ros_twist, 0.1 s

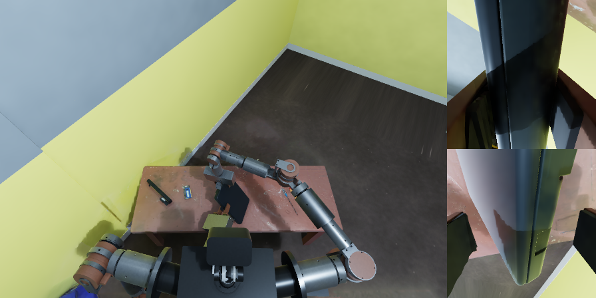R 442 22 239, 12 -15 -98, 28 95 -11, 67. L 343 6 161, 94 -33 -4, 25 78 -58, 28. Camera -129 12 1384, 57 1 -82, 3 -100 1

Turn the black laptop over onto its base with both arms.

right_twist: {linear: {x: -0.003, y: 0.005, z: 0.028}, angular: {x: 0.00, y: 0.00, z: 0.00}}
right_gripper: {position: 0.066}
left_twist: {linear: {x: 0.000, y: 0.000, z: 0.000}, angular: {x: 0.00, y: 0.00, z: 0.00}}
left_gripper: {position: 0.000}
